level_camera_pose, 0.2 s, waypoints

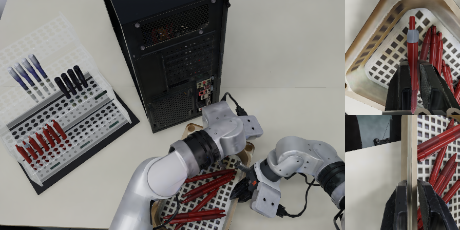R 88 792 190, -58 76 -30, -81 -49 33, 9. L 54 764 281, 5 100 -5, 33 -7 -94, 9. Camera 868, -6 89 45, 100 7 0
R522698297442576470419451533009 L513691320505600495533493406009

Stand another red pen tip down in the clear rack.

R522698297442576470419451533000 L518684325522597504525499403000
